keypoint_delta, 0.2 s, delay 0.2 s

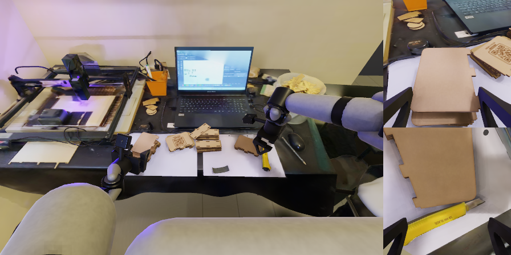R 285 583 466, 0 100 0, 65 0 76, 89. L -197 565 431, 30 34 89, 95 1 -32, 71. Base. Camera 624, 0 72 70, 100 0 0

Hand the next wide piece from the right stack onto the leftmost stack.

R500503499495500495502501501 L499502499492499504503499499 B500500500
